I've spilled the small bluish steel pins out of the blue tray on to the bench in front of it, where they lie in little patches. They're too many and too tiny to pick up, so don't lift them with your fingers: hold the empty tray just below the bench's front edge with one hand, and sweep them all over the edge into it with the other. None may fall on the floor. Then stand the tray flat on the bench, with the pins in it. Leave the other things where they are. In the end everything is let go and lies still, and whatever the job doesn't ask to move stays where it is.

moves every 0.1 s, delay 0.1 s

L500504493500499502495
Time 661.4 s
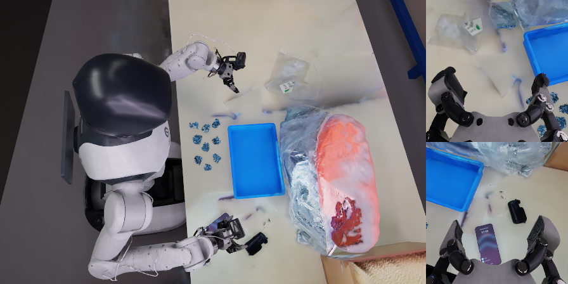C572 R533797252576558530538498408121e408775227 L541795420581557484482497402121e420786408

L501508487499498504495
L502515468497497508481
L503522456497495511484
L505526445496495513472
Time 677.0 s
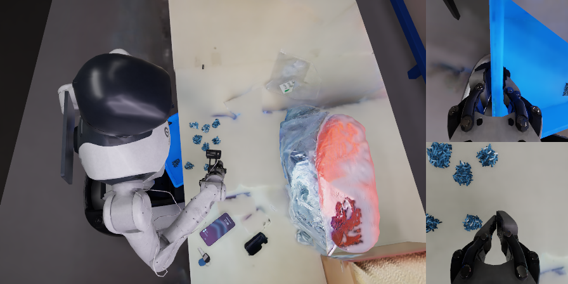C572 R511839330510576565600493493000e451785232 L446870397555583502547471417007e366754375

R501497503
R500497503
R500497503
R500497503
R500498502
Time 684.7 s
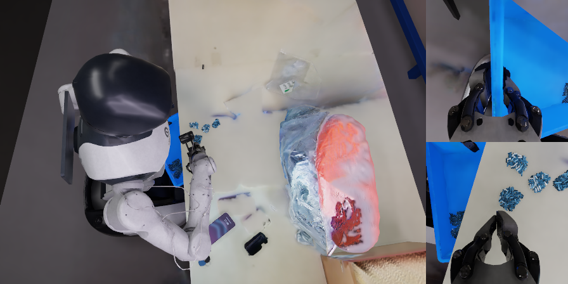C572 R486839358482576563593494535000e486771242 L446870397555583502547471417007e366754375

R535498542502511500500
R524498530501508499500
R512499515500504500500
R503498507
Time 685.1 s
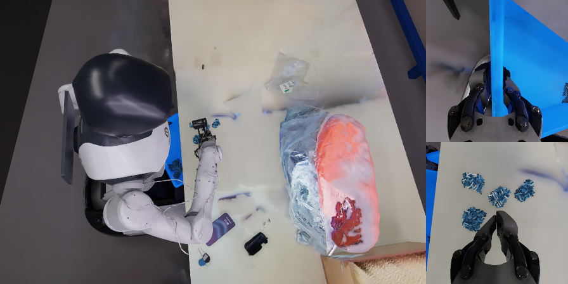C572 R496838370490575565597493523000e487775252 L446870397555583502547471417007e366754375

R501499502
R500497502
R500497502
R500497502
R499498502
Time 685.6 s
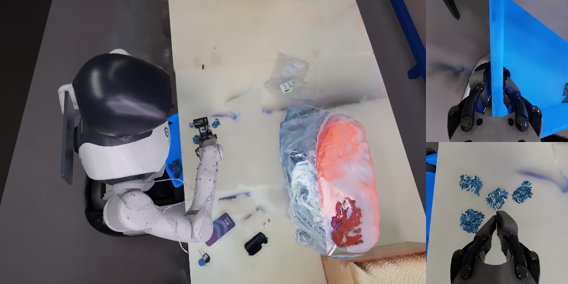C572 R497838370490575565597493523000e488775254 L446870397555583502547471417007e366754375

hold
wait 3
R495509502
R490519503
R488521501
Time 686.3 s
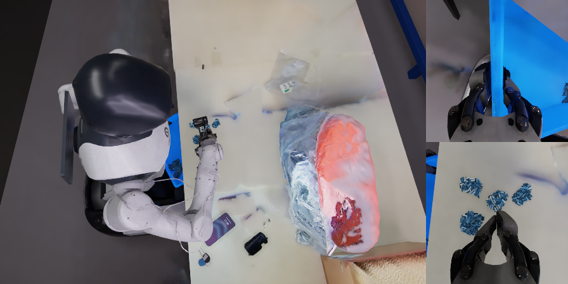C572 R496840371490575566597493523000e487775254 L446870397555583502547471417007e366754375

R491517499
R490509498
R486504496
R474502493
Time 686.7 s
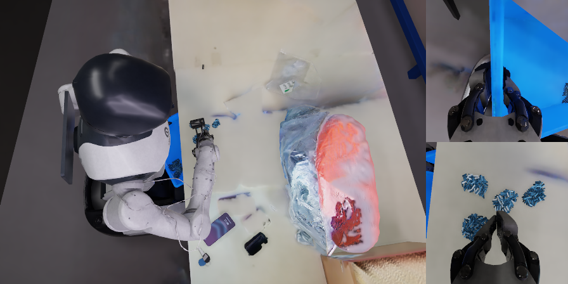C572 R492844372490575566597493523000e485777255 L446870397555583502547471417007e366754375

R466503490
R460503489
R461503489e480511487
R462503490499500502500e480511488
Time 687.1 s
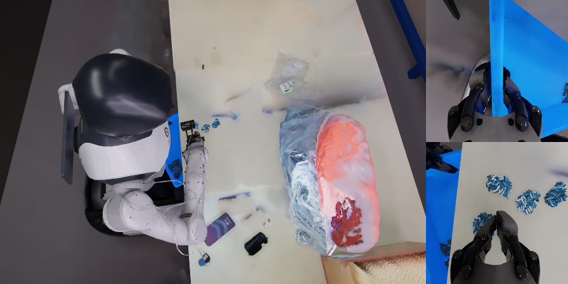C572 R479844369491575566597492523000e481780251 L446870397555583502547471417007e366754375

R462502490499500503500
R464502490499500503500
R464502490
R481493494
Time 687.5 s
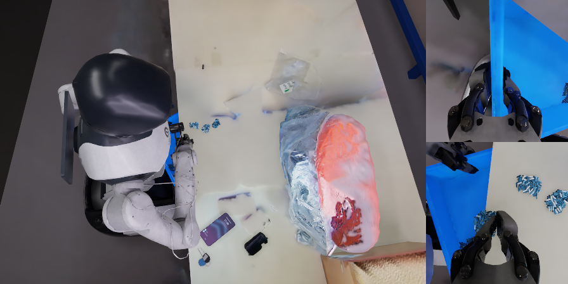C572 R464844365489575565597495522000e475782247 L446870397555583502547471417007e366754375

R497483497
R527482510501497499500
R547487520502495497500
R564494531503494493500e521494530
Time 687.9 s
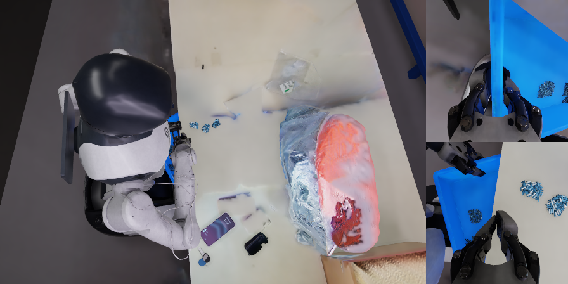C572 R467839367485575565596496527000e477781249 L446870397555583502547471417008e366754375

R564499536503491492500e521493539
R566501539502491493500
R567500539502491493500
R568500538502491492500
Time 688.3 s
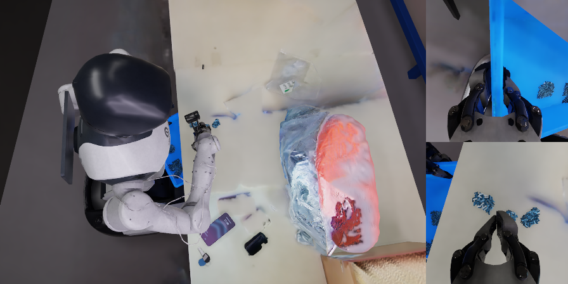C572 R491838381482573566591486540000e486777264 L446870397555583502547471417008e366754375

R567501537502491492500
R552502528501494494500
R538502518500496495500
R519503508500498498500
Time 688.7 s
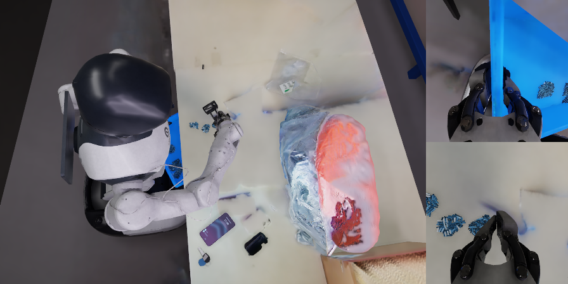C572 R514838395481572566584477550000e493767285 L446870397555583502547471417008e366754375

R508502501
R501502498
R501501498
R501502498
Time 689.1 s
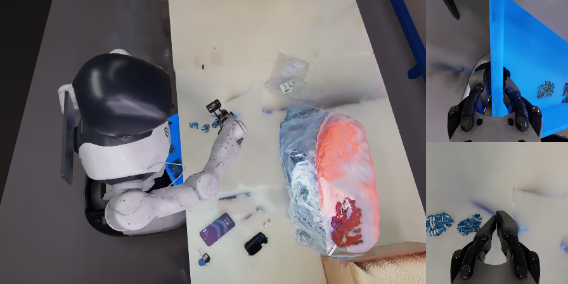C572 R517838397481572566583476550000e493764290 L446870397555583502547471417008e366754375

R501502498
R501501499
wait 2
R497510499
R493520499
R490520499
R490514500
R490506498498500502500
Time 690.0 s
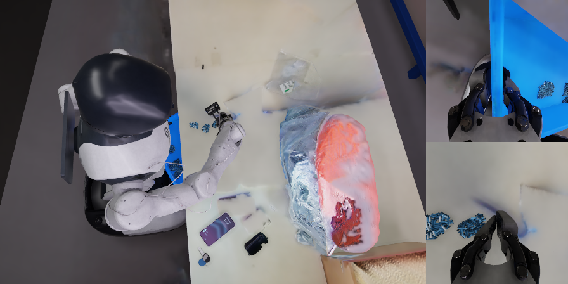C572 R515844395482573566583476550000e491766291 L446870397555583502547471417008e366754375

R487502495497500505500
R479499490496500509500
R474500485494500511500
R467499483496500508500e504506477
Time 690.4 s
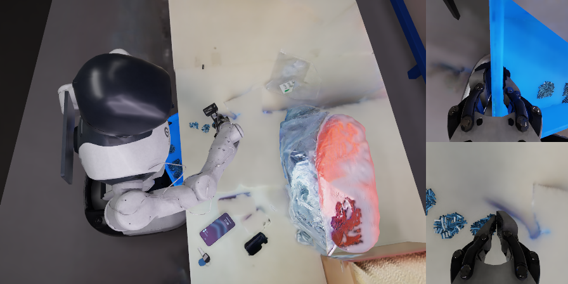C572 R509845392475575562585486551000e491768288 L446870397555583502547471417008e366754375

R464500481498500505500e504508468
R462502477498498502500
R462500479
R459500479
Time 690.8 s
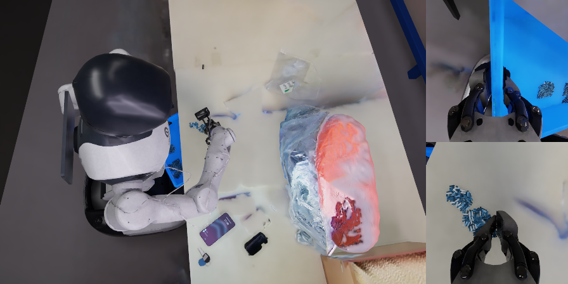C572 R496845384471575559586492551000e492771276 L446870397555583502547471417008e366754375

R460500478
R460500478
R460500479
R462500480500499502500
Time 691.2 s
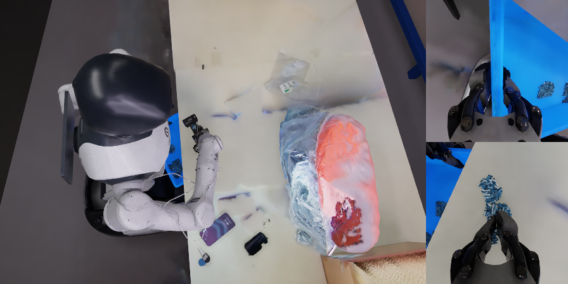C572 R482845376471575559585492551000e489775264 L446870397555583502547471417008e366754375

R465500481499499503500
R468501481499500503500
R467501481
R467501481
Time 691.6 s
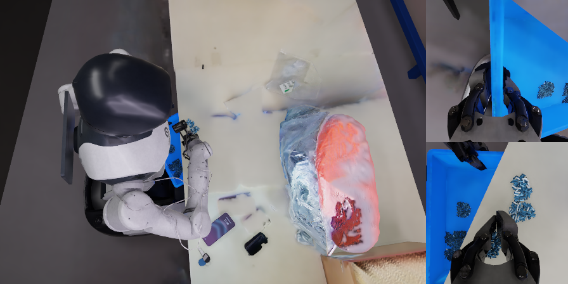C572 R469845368469575559586495551000e485777255 L446870397555583502547471417008e366754375

R467501482
R481492489e490505488
R496482496e496502494
R518480513500502500500
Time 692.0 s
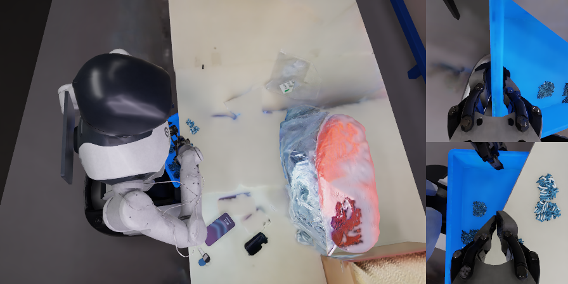C572 R460843363468575558585496552000e482779250 L446870397555583502547471417008e366754375

R531485523500503500500
R541491541501506499500
R544496552501508498500
R542498557501508498500
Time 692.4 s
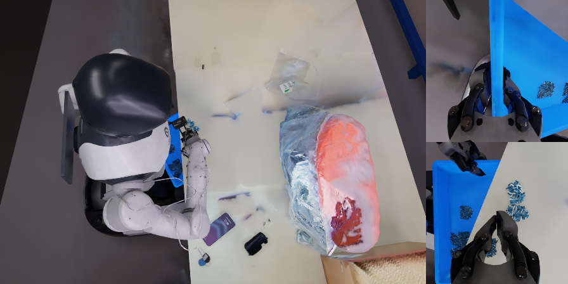C572 R473839374472575560588496547000e485778259 L446870397555583502547471417008e366754375

R542498557501509498500e498500554
R533498545501507499500e495499543
R521498532501505500500
R509500515
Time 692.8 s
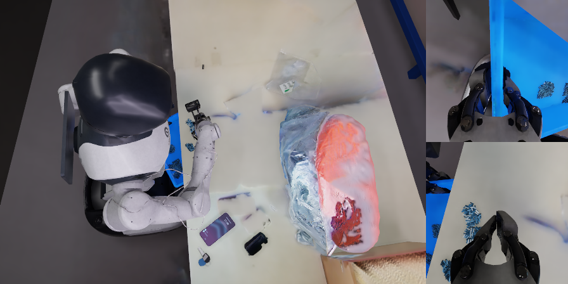C572 R488839394481575563593493537000e485777277 L446870397555583502547471417008e366754375

R503498506
R500499502
R500498502
R500498502
R500498502
R500499502
hold
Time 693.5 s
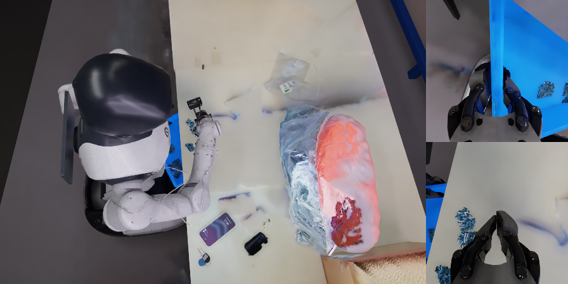C572 R489838396481575563593493536000e485777280 L446870397555583502547471417007e366754375

hold
hold
R500500489500501500500
R499501477500502500500
R497504454500505501500
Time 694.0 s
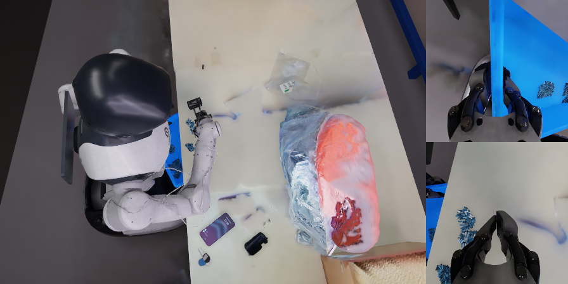C572 R489838394482575564593492535000e485777276 L446870397555583502547471417007e366754375

R495505439500507501500
R494506434499507501500
R493504437499507501500e478504438
R491509458500504500500e478505460
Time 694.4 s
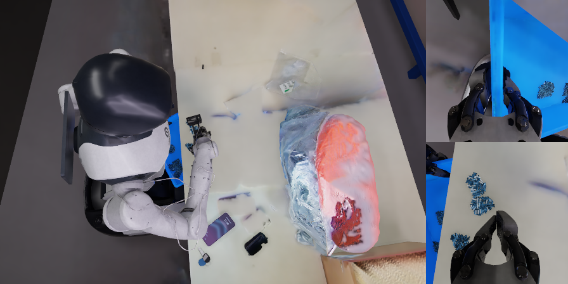C572 R489839371488575565596492526000e482780255 L446870397555583502547471417007e366754375

R489516477
R490515491
R492514495
R489508496499501501500
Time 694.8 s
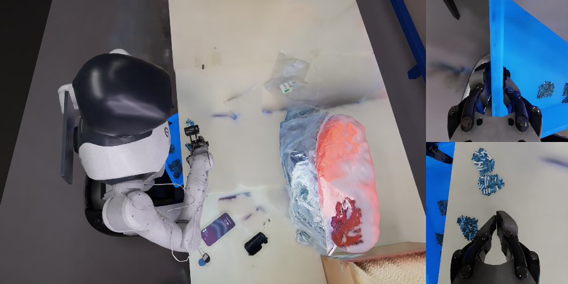C572 R486843362490575566597492523000e476781245 L446870397555583502547471417007e366754375

R485504495
R474501493499500503500
R466502491499499504500
R461502491499499503500
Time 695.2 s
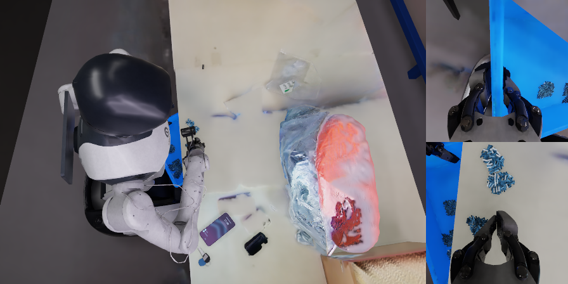C572 R480844361490575566597494522000e473782243 L446870397555583502547471417007e366754375

R462502490
R461501490
R462501490e479505489
R480491494e487503493
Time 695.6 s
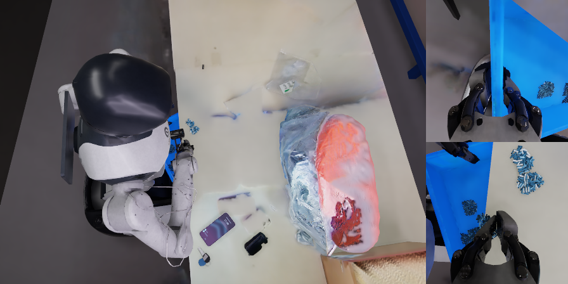C572 R466845358489575565597495523000e468783240 L446870397555583502547471417007e366754375

R497481498
R517481516501497500500
R525488530500494500500
R532493552500490498500
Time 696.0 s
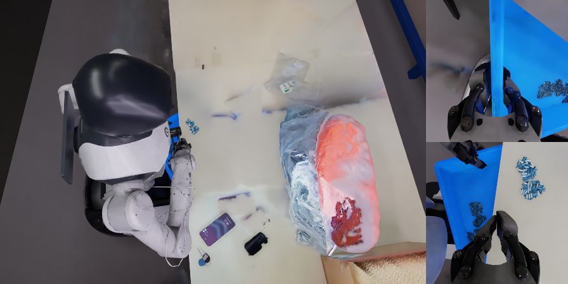C572 R467839362484575564596497527000e470784246 L446870397555583502547471417008e366754375

R531497565501487498500
R531499571501487498500e522494580
R531500571500487498500e519484584
R524499557500490499500
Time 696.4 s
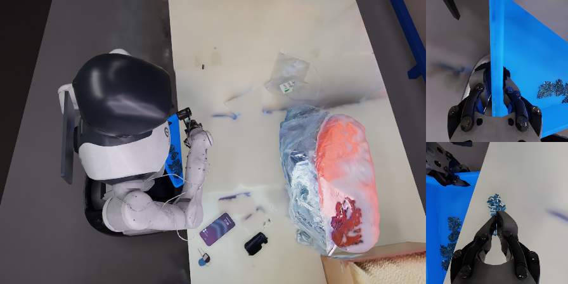C572 R477838386475575561590494544000e479783269 L446870397555583502547471417008e366754375

R519499541500493498500
R510502518499496499500
R503502505
R500502499
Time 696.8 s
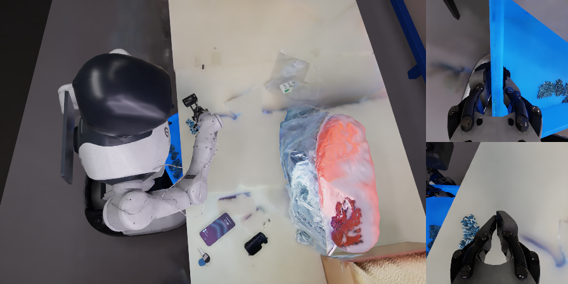C572 R484838400470575559585493552000e482776288 L446870397555583502547471417008e366754375

hold
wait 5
R495505498500496500500
R491509497500492500500
R489514496500489499500
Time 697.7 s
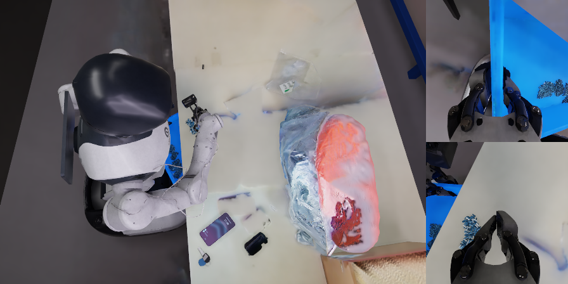C572 R482839400467575558583493556000e483776289 L446870397555583502547471417008e366754375

R488516496500487499500e509486512
R493514496499493500500e509488508
R501512495
R495506493
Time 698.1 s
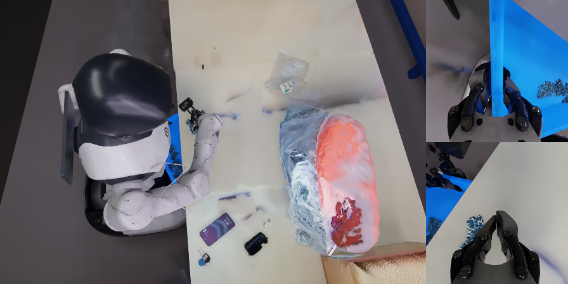C572 R478844398460575553575493566000e485772291 L446870397555583502547471417008e366754375

R489502490
R479501481499500502500e506504478
R473501475498500503500e507504473
R472503471
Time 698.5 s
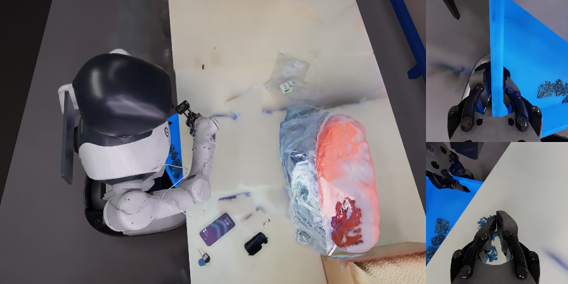C572 R472844393459575553576495565000e486774286 L446870397555583502547471417008e366754375

R471501473
R469501474
R470501474
R486491484
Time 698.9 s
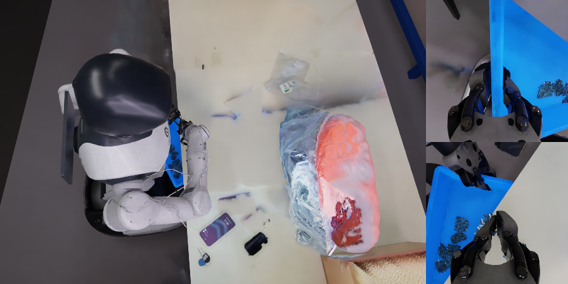C572 R461845383459575552575496566000e486777275 L446870397555583502547471417008e366754375

R502481495
R524480502500508499500
R537487501500515499500
R543495499500525499500
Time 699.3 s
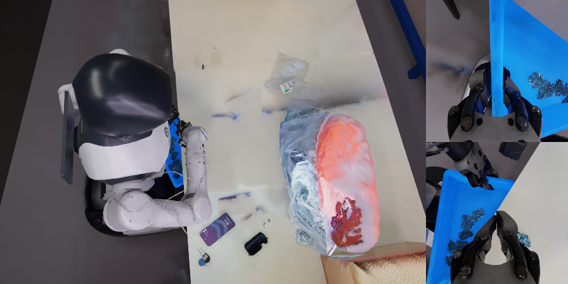C572 R463839381463575554580496560000e486777269 L446870397555583502547471417008e366754375

R547499498501532498500
R543501496501534499500
R543501496500534500500
R534501497500527500500
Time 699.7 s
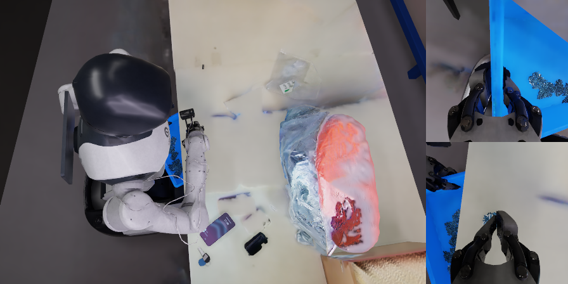C572 R483838381493575565598493518000e483780262 L446870397555583502547471417008e366754375

R526501497501521499500e481513498
R513501498500511500500e486509499
R501502499500504501500
hold
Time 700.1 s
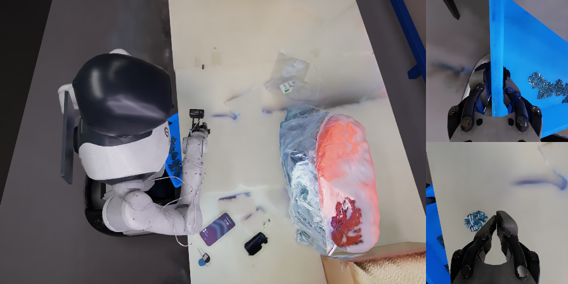C572 R492838380510575565600493494000e477784260 L446870397555583502547471417008e366754375

hold
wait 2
R500504503500495500500
R499509506500491500500
R501514507500489500500
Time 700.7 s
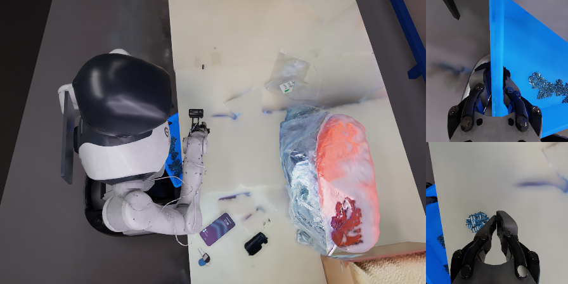C572 R491839381506575566600493498000e477784261 L446870397555583502547471417008e366754375

R500516508499488500500
R501513504499493500500
R501509501
R494506498
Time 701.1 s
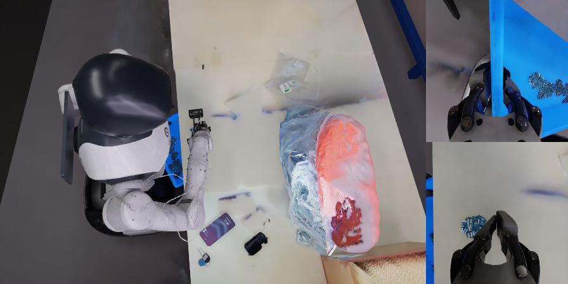C572 R490844383498575566599493511000e480782265 L446870397555583502547471417008e366754375

R489503498
R477501497499500501500
R470502495499500502500
R464501495500500503500
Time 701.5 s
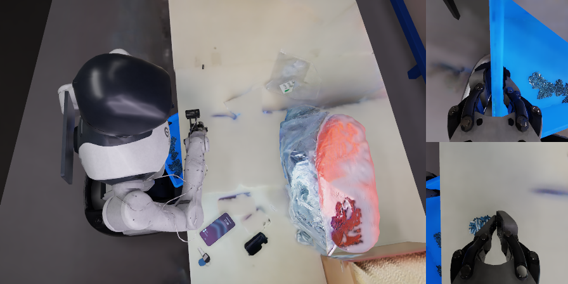C572 R483844383497575566599494511000e477784264 L446870397555583502547471417008e366754375

R464502493499500504500e482510493
R464502494499500504500e481510494
R465501495499500505500
R466501495499500505500
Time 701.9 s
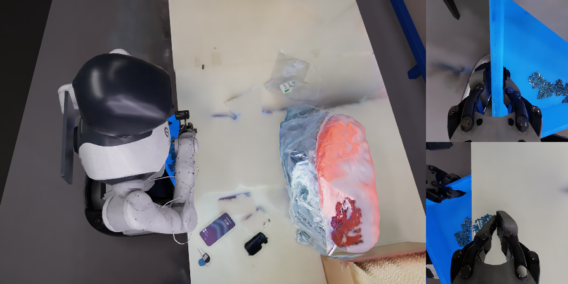C572 R470844382494575566599499511000e472787262 L446870397555583502547471417008e366754375

R467502495499500504500
R484492496
R500482498
R521479488500502500500
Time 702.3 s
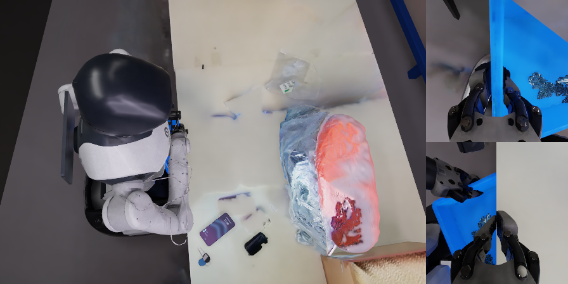C572 R461842380490575565599503511000e468788259 L446870397555583502547471417008e366754375

R531481476500504500500
R538485455499507499500e499492456
R538484442500509498500e492489444
R536486435499510499500
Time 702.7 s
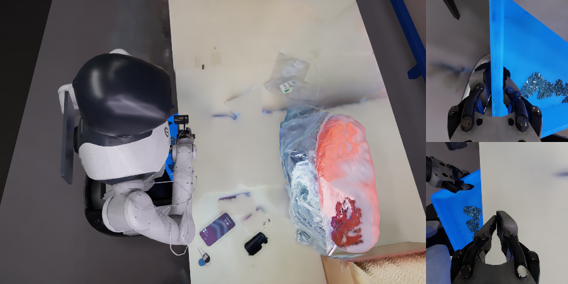C572 R472834368495575566600503504000e470785248 L446870397555583502547471417008e366754375

R535485435500510500500
R537484436500510499500
R537485435499510499500
R536484436499510499500e481464451
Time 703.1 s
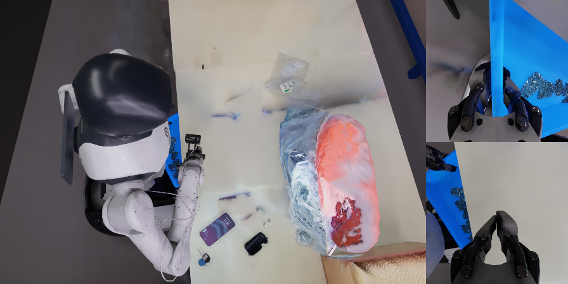C572 R486828343505575566599503490000e466775224 L446870397555583502547471417008e366754375

R536484435499510498500e479461454
R535485434499511499500
R536485434499511499500
R537485434498510499500
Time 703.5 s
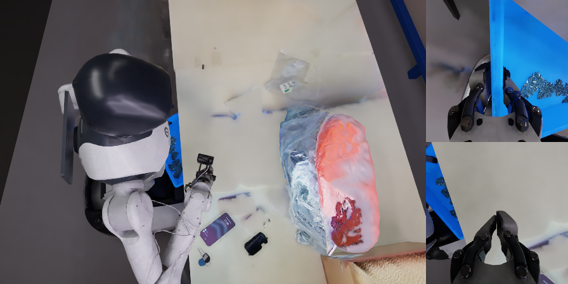C572 R501821317515574565597502476000e459758207 L446870397555583502547471417008e366754375

R536486434498510499500
R530489447498508498500
R522493459498506499500
R510497480
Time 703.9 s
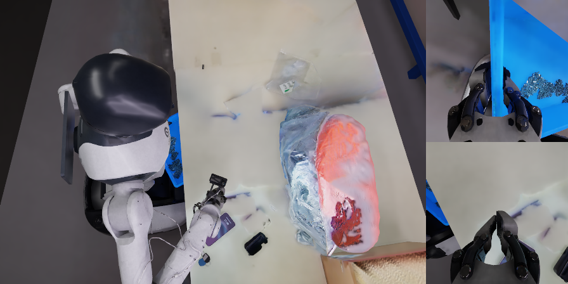C572 R513815295523575562594500465000e454740198 L446870397555583502547471417008e366754375

R505500491
hold
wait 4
R501500499500500500540 L500500506
R501499500500500500540 L499500511
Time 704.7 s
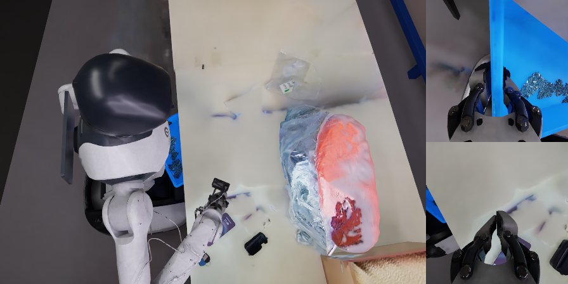C572 R514815292524575561593500463005e453737197 L446870397555583502547471417008e366754375

R501499500500500500540 L497500525
R500500500500500500531 L495501534
R499501500500500500518 L494500545
R499501500500500500508 L494500548
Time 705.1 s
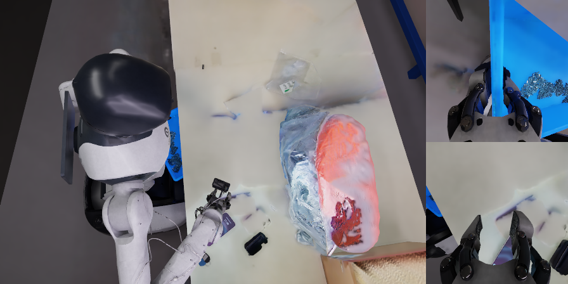C572 R515815292524575561593500463055e453737197 L444870407556583502547470417008e366755380

L494500550
L494501550
L493501551
L493500551
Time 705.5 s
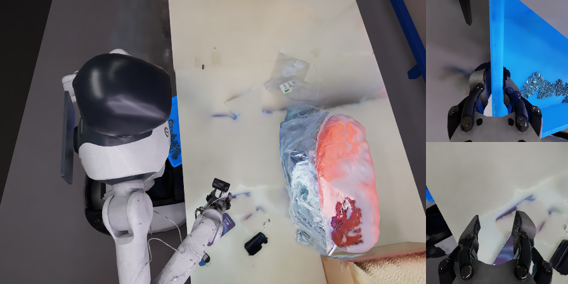C572 R515815292524575561593500463060e453737197 L442870426556583501547470417008e367757390

L493500551
L493500550
L491500547
L490500543
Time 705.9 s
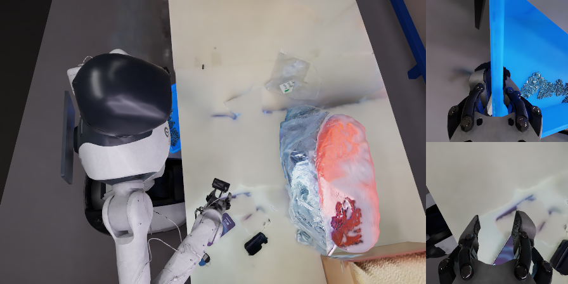C572 R515815292524575561593500463060e453737197 L439870445556583501546470417008e370759401

L488500531500503500494
L487500520500505500494
L480501512500511501494
L476500509501517501494
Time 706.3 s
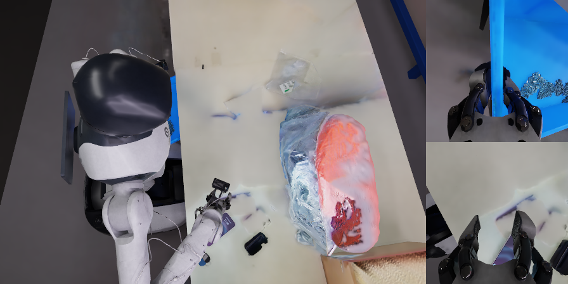C572 R515815292524575561593500463060e453737197 L434870455556583497540470414008e373759409

L471499505501519501494
L469498502500519501494
L474496501500514501494e502482525
L483493501500509501494e501480524
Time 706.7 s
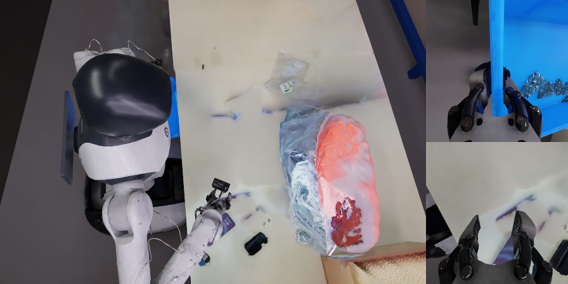C572 R515815292524575561593500463060e453737197 L424869456554583484516471406008e374755418

L487482499499506501494
L488474499
L494459501
L497449502e483446507
